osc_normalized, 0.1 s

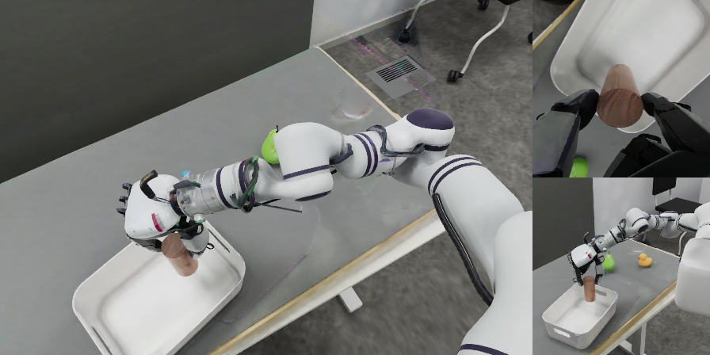R 436 11 163, 0 -1 -100, 97 24 0, 44, tips 28 36 154, 28 105 159, 2 70 89, -16 71 84, -36 71 81. Camera 204 180 753, 20 -51 -84, -94 -35 -1

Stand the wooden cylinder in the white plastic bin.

[0.013, 0.053, -0.111, 0.002, 0.004, -0.004, 1.00, 0.000, 0.000, 0.000, 0.000, 0.000, 0.000, 0.000, 0.000, 0.000, 0.000, 0.000, 0.000, 0.000, 0.000, 0.000]
